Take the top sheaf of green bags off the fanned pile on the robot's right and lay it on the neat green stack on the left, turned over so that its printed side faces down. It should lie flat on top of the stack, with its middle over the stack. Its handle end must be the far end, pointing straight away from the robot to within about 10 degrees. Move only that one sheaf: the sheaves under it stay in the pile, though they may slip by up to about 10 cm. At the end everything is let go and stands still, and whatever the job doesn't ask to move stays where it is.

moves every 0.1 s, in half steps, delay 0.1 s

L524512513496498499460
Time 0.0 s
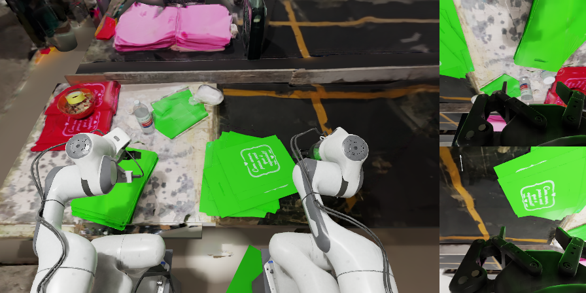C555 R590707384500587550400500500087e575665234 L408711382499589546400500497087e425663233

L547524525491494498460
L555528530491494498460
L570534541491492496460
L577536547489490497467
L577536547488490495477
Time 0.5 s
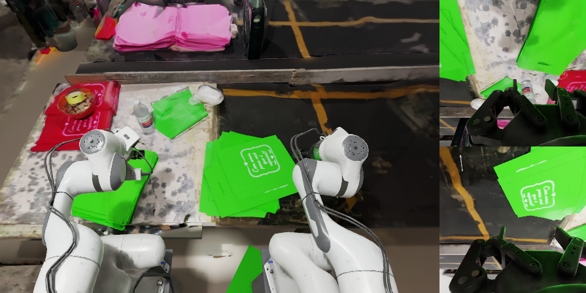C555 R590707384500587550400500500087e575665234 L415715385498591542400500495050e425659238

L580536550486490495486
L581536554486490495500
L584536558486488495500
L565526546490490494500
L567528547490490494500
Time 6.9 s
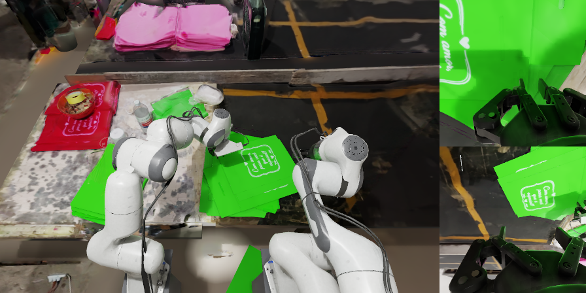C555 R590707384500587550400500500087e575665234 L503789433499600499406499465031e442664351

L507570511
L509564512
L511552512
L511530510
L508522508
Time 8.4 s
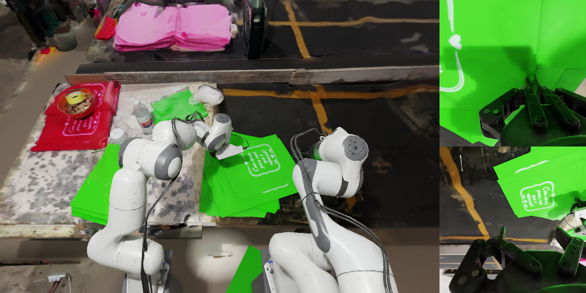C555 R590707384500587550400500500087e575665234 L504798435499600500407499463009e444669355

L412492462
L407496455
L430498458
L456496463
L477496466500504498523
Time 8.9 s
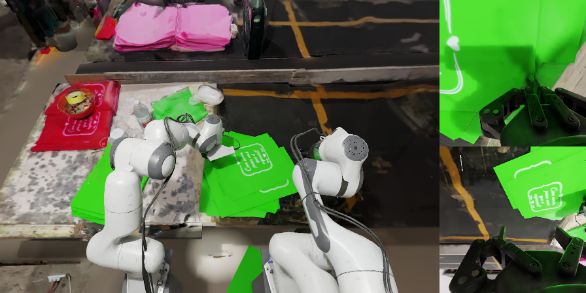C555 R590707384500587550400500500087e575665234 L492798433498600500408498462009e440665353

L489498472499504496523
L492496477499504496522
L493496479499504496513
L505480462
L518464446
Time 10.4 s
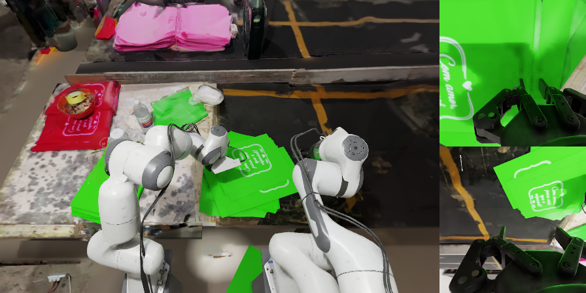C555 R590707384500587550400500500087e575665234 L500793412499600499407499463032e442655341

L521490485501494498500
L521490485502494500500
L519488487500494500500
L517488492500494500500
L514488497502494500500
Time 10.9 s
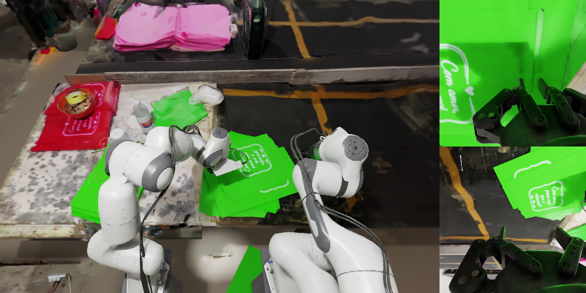C555 R590707384500587550400500500087e575665234 L502793409499600499407499463032e442654340

L510490500500494500500
L510490500
L510490500
L508492500
L506494501
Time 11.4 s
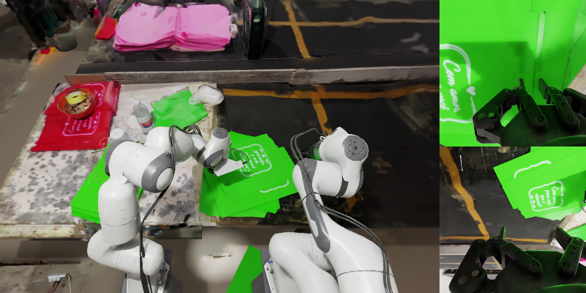C555 R590707384500587550400500500087e575665234 L502792409500600500408499461032e442654340

L504496501
hold
hold
hold
hold
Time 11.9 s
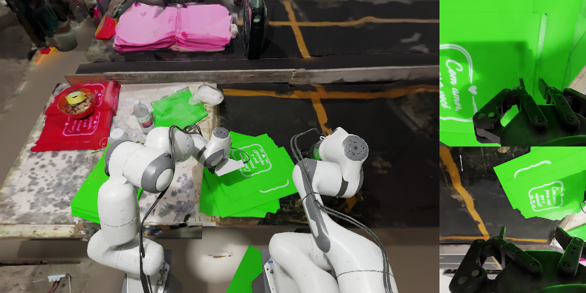C555 R590707384500587550400500500087e575665234 L503792409499600499408499460032e442654339

hold
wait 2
L493508506
L486512512
L486530512
L488546511
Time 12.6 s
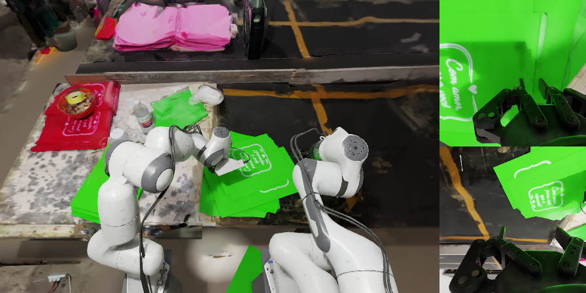C555 R590707384500587550400500500087e575665234 L503792409499600499408499460032e443654340

L492554508
L497556511
L501544512503504497500
L502530516506504499500
L502518516506504499468
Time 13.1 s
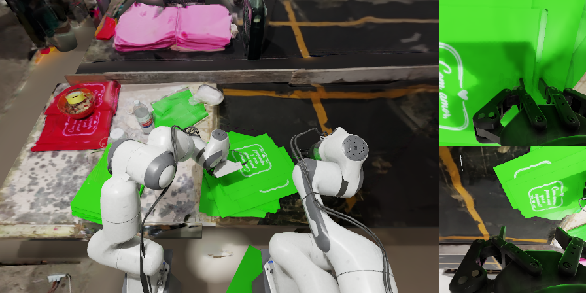C555 R590707384500587550400500500087e575665234 L501798408499600497409498459032e443656342

L502514516506504499468
L499516515506504499471
L499516513504504499481
L499516511504504501490
L498514507502502500490
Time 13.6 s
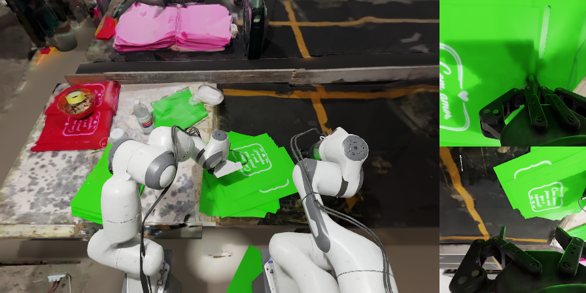C555 R590707384500587550400500500087e575665234 L502798409500600499408499460009e443657343

L497494503502500500491
L494474501
L492446500
L489418497
L482382492
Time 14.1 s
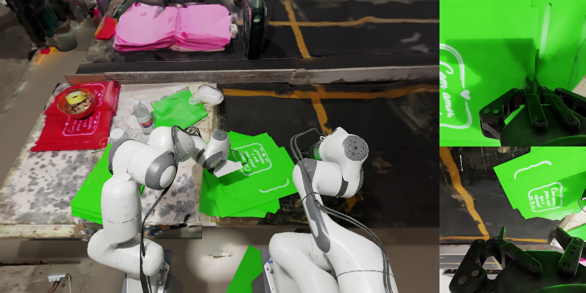C555 R590707384500587550400500500087e575665234 L502796411500600500408500460009e443656341

L473356484
L464338478
L455330474
L443330469
L436336464
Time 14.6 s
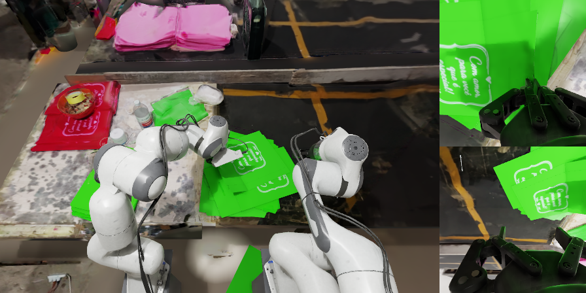C555 R590707384500587550400500500087e575665234 L499773413500600501409501459009e439647329

L429342462
L427348462
L423352461
L421354464
L417356465
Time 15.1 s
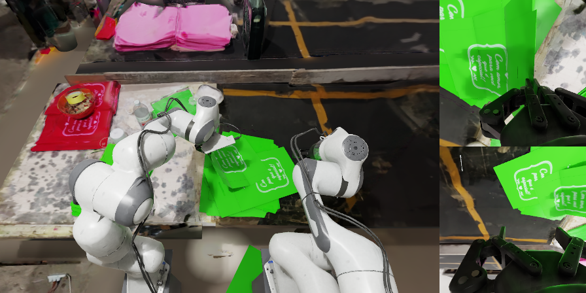C555 R590707384500587550400500500087e575665234 L488745411499600501409500459009e434640311

L418358467
L414362468
L414364468
L441404471495504497491
L471442474495504497491
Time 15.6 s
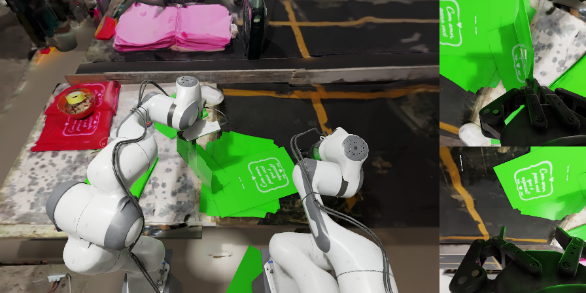C555 R590707384500587550400500500087e575665234 L471720409498600502409499458009e430637297

L494476477495504497491
L505494480495504495491
L508498482495504495491
L506498482495504495491
L502496485
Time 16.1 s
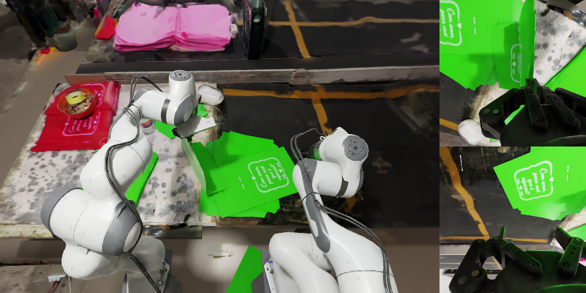C555 R590707384500587550400500500087e575665234 L469715408499600501409499459009e429637294

L500496490
L499494494
L499494496
L499496496
hold
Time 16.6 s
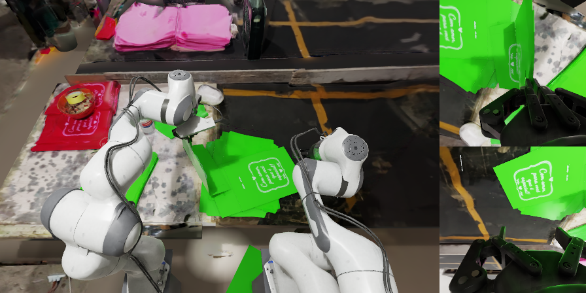C555 R590707384500587550400500500087e575665234 L469715406500600499408500460009e429637293

hold
hold
hold
hold
hold
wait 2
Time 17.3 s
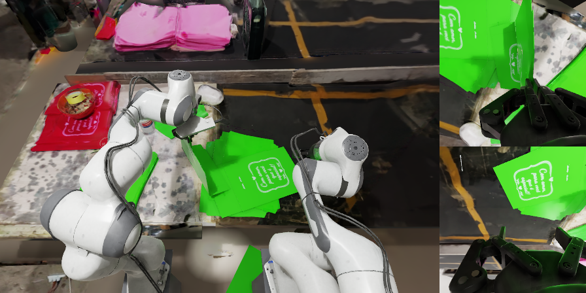C555 R590707384500587550400500500087e575665234 L469715406500600499408500460009e429637292

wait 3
L472498495
L441498488
L430496484
L416494477
L413492472
L407492467
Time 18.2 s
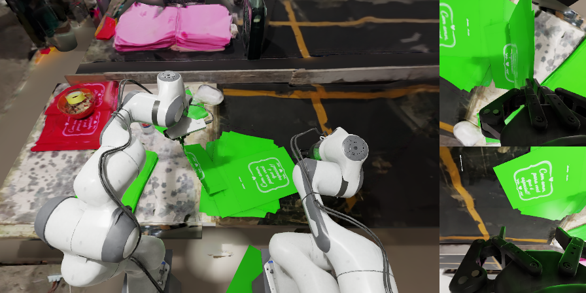C555 R590707384500587550400500500087e575665234 L459715404500600500409500459009e428637289

L433494471
L433494469
L430494468
L417494465500500500491
L427494471
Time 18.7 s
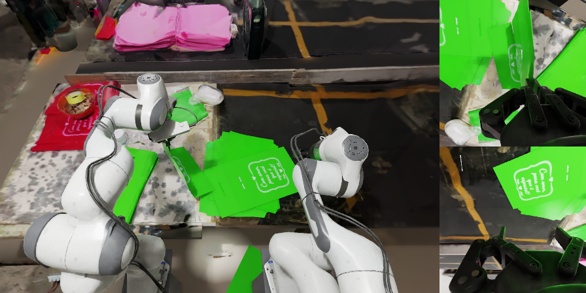C555 R590707384500587550400500500087e575665234 L445714400500600500409500459009e427638281

L422494468
L418492467
L408492463
L421492470499500504491
L420492468
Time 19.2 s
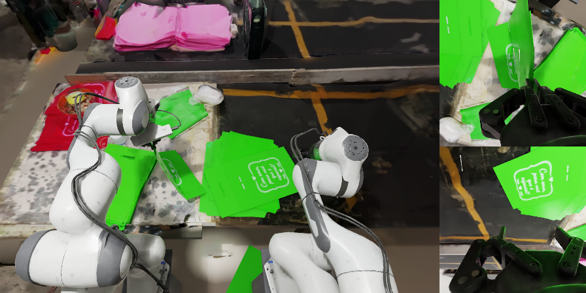C555 R590707384500587550400500500087e575665234 L431712395502600500409502458009e426639274

L417492465
L408492463
L422492468
L420490466
L417490465
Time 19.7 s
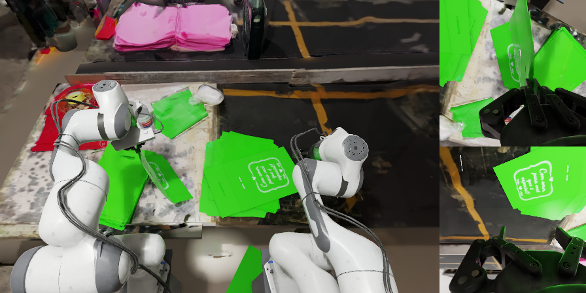C555 R590707384500587550400500500087e575665234 L417711389502600500409502458009e426641269

L408490461499500504491
L422492466
L421490464497492505491
L419490462494484508491
L410488460492478510491
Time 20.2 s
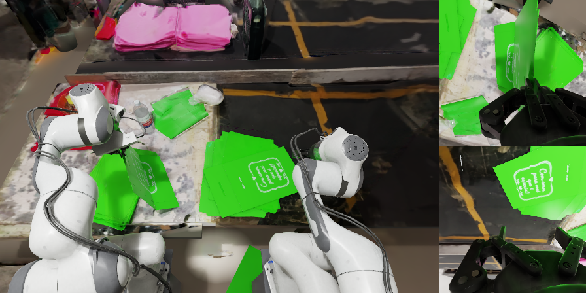C555 R590707384500587550400500500087e575665234 L403709383501600501411501455009e426642265

L422490468494480508491
L422486468494476508491
L419484464492472508491
L410480460492468510491
L424480467492472510491
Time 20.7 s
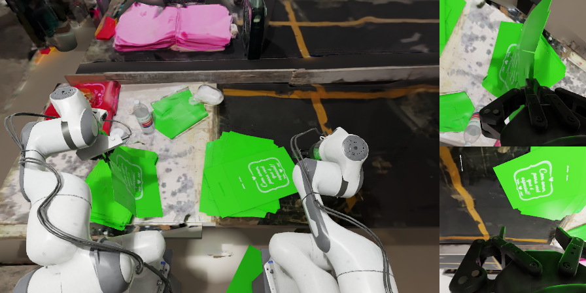C555 R590707384500587550400500500087e575665234 L388708376498600498417497444009e428643263

L423476465492470510491
L421476462492468508491
L413474456490466511491
L425478465492470508491
L426476460490468509491
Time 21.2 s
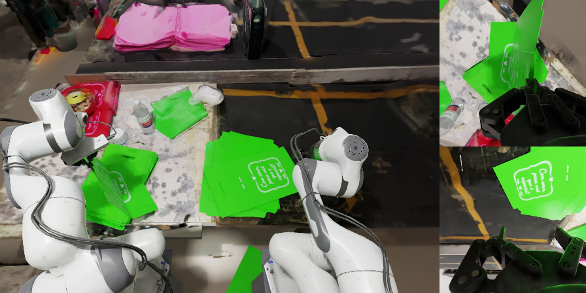C555 R590707384500587550400500500087e575665234 L375706369495600495428493431009e430643264

L425476455490466509491
L419474448488462511491
L423474437486462510491
L429474429484462510491
L436472423483462508491
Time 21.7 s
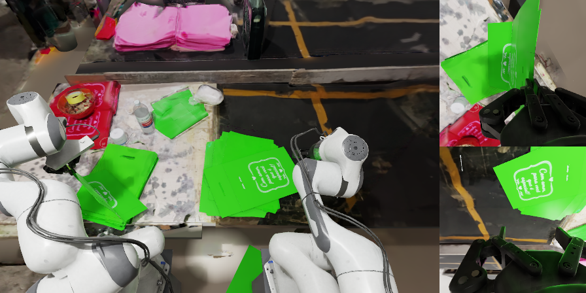C555 R590707384500587550400500500087e575665234 L363703358493599489443487419009e432643264

L451476442485470508491
L456476437485472508491
L458476430486472510491
L457476418486468510491
L464478429488472509491
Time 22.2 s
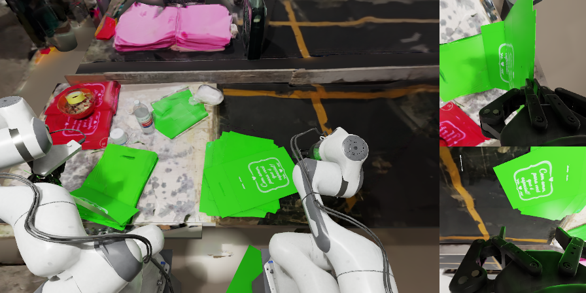C555 R590707384500587550400500500087e575665234 L356700345493598480458479412009e435643264

L463480425488476509491
L462480421485478508491
L458482412483478508491
L464486430485482508491
L464488429485484508491
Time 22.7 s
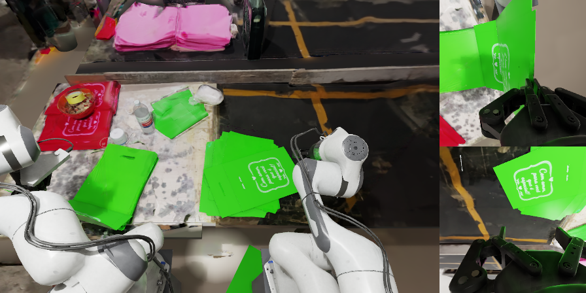C555 R590707384500587550400500500087e575665234 L350698330493596473470472409009e438644263

L464488422483486508491
L463490416483486508491
L471496431485490508491
L476500446487494505491
L491502496493498504491
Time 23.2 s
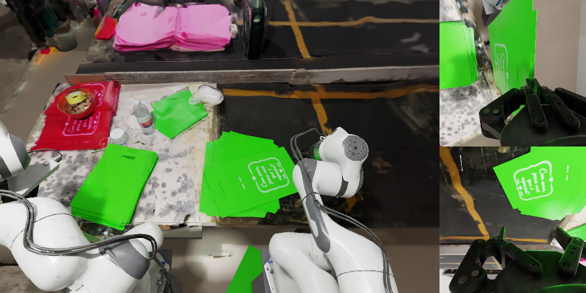C555 R590707384500587550400500500087e575665234 L346697317492593465478465409009e439645262

L499500539
L506500573500500502491
L509502597
L504500594502496501491
L503500596502494501491
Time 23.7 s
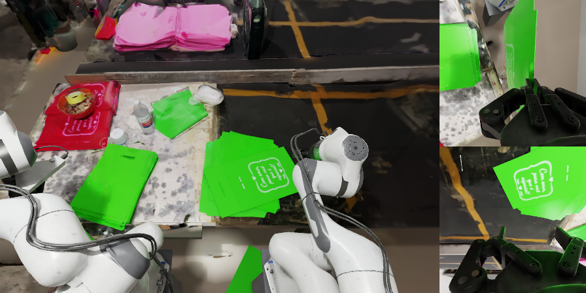C555 R590707384500587550400500500087e575665234 L348698322492594466477465409009e439645263

L502500600504494501491
L503500604506494501491
L508502607506494501491
L510504609506492501491
L513506610506490501491
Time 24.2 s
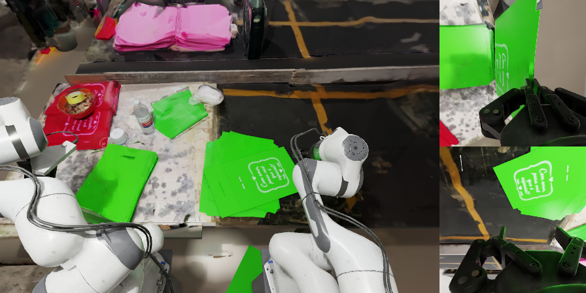C555 R590707384500587550400500500087e575665234 L353700340493595470477469408009e435642269

L513512610508490500491
L515518610508488500491
L516522607508488500491
L516526605508486500491
L515530603508486500491
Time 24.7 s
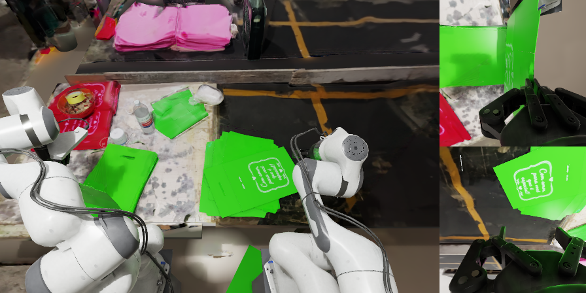C555 R590707384500587550400500500087e575665234 L358704357496597476480476405009e431639276

L514530598508484500491
L506522577506486501491
L504522567506488501491
L501520562507488502491
L502518557505488503491
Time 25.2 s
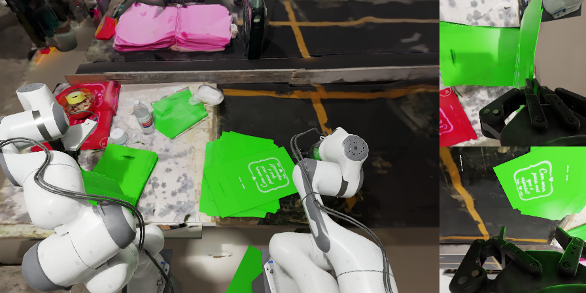C555 R590707384500587550400500500087e575665234 L362710370498598481485481403009e428638281

L502518551505490503491
L501518545502492501491
L500516541502492501491
L499516537502492501491
L500514535502492501491
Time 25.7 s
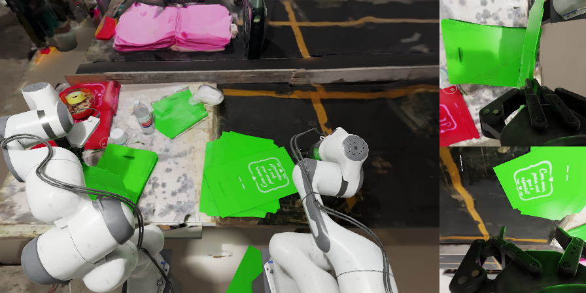C555 R590707384500587550400500500087e575665234 L363712375499599484488484402009e427638284

L500514535502492501491
L502514534502492501491
L499512529500494502491
L498510525500494502491
L497508521
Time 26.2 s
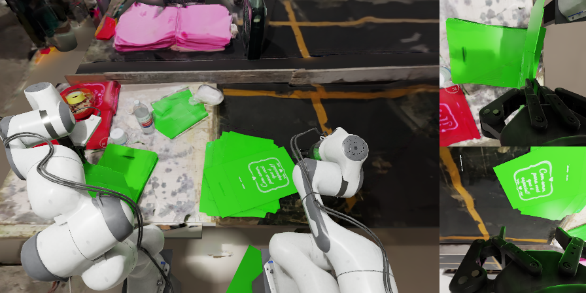C555 R590707384500587550400500500087e575665234 L364714378500599486490486402009e426638285

L497506519
L497504519
L497504519
L498504517
L497502511
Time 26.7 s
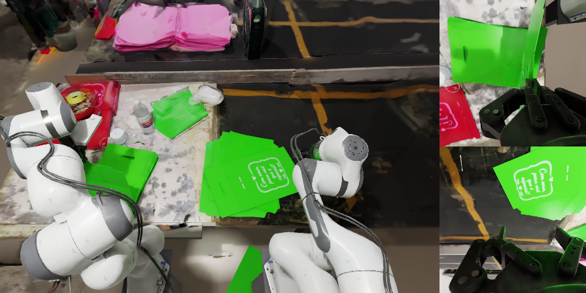C555 R590707384500587550400500500087e575665234 L364715379499599486491486401009e426637286

L496498507
L492496502
L494496499
L495496497
L499498496
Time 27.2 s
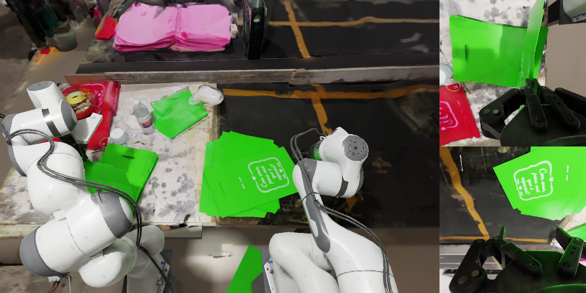C555 R590707384500587550400500500087e575665234 L364715381499599486492486401009e425637287

L499500496
L501500496
L501500496
L501500496
L499500494
L499500494
L501500496
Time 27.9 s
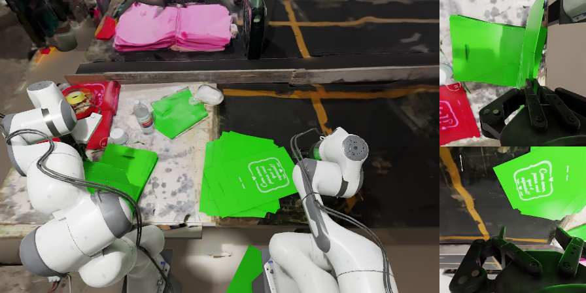C555 R590707384500587550400500500087e575665234 L363715381499599486492486401009e425637287

hold
hold
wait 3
L506516523502494501491
L510534549506488501491
L509538555506488501491
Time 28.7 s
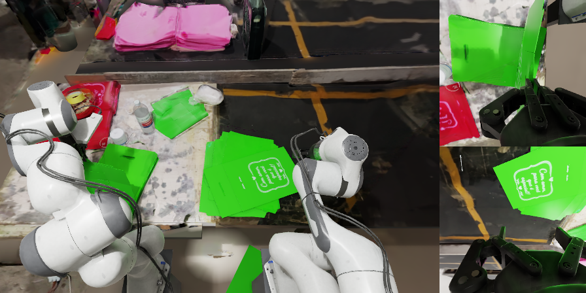C555 R590707384500587550400500500087e575665234 L364715381499599486493486401009e425637288

L511552569508484500491
L511560580512480499491
L511558580512480497491
L508564582512482497491
L504566583512482497491
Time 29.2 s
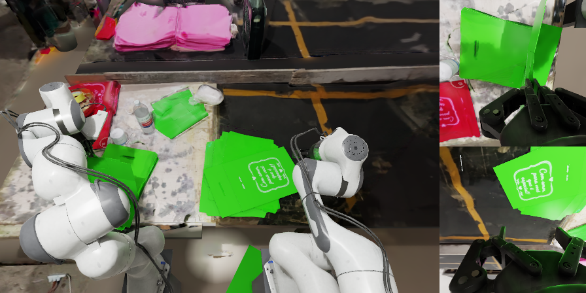C555 R590707384500587550400500500087e575665234 L365724392499599489501489401009e422637294

L501568586512484497491
L499572587512484497491
L495572588510486498491
L493572588510486498491
L493572588510488498491
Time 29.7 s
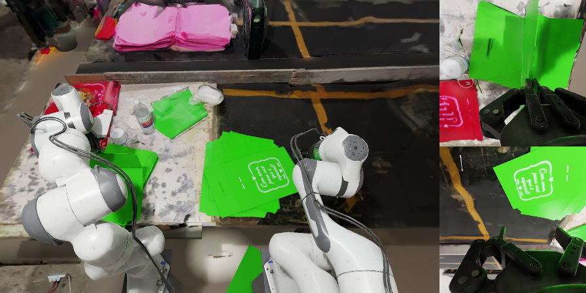C555 R590707384500587550400500500087e575665234 L364736405499600494508494400009e418638305

L493574588508490498491
L493576588508492498491
L492576586507492496491
L492578586507494496491
L492578584507494496491
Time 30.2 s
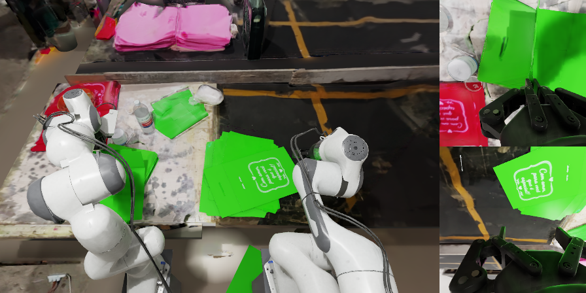C555 R590707384500587550400500500087e575665234 L363749417498600497510497401009e413642318

L490578587505494497491
L490576587505494497491
L491576589505494497491
L490578587505494497491
L490582585505494497491
